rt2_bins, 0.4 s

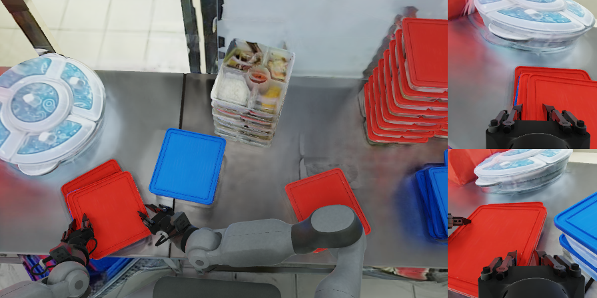R 426 245 51, 43 72 -55, 78 -60 -18, 31. L 382 439 52, 71 31 -63, 51 -84 16, 35. Camera 117 -35 1261, 41 3 -91, 7 -100 0

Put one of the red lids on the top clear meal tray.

0 127 136 132 128 128 128 168 131 121 131 128 128 128 156
